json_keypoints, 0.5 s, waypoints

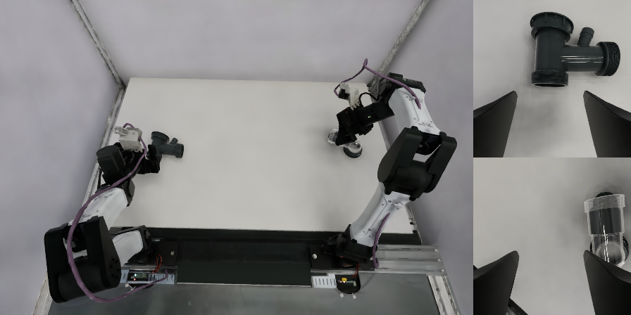R 375 -341 132, 19 49 -85, 66 -71 -26, 75. L 313 344 81, 89 -10 -45, -9 -100 4, 79. Camera -120 20 846, 49 1 -87, 2 -100 0
{"right": {"points": [351.8, -399.8, 234.1, 343.7, -307.6, 144.1, 406.3, -375.3, 119.6]}, "left": {"points": [205.8, 355.6, 134.9, 308.3, 294.9, 83.5, 316.9, 393.2, 79.3]}}

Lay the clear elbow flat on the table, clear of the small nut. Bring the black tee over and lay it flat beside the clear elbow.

{"right": {"points": [415.7, -455.8, 214.6, 393.1, -372.0, 119.3, 463.2, -431.3, 97.3]}, "left": {"points": [214.9, 360.4, 142.6, 321.3, 301.2, 98.2, 331.1, 399.0, 100.0]}}
